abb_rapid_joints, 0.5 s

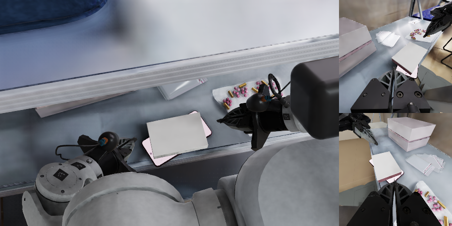R joints -104 -61 66 -101 -7 16 42, 302 -16 61, 30 71 -64, 92 -38 0, 0. L joints 120 -85 -111 -103 21 5 -63, 294 192 62, 53 -56 -64, -72 -69 0, 0. Camera -30 170 947, 39 -7 -92, -19 -98 0
T_ROB_R: MoveAbsJ [-104.0,-60.6,66.4,-101.3,-6.9,16.0,41.5], vmax, fine, tool0;
T_ROB_R: g_MoveTo 0.0;
T_ROB_L: MoveAbsJ [119.6,-85.1,-110.6,-103.0,20.8,4.6,-62.9], vmax, fine, tool0;
T_ROB_L: g_MoveTo 0.0;

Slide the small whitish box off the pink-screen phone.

T_ROB_R: MoveAbsJ [-100.8,-61.1,64.4,-98.9,-7.7,15.1,43.6], vmax, fine, tool0;
T_ROB_L: MoveAbsJ [119.0,-85.3,-109.1,-102.3,21.8,4.5,-62.4], vmax, fine, tool0;
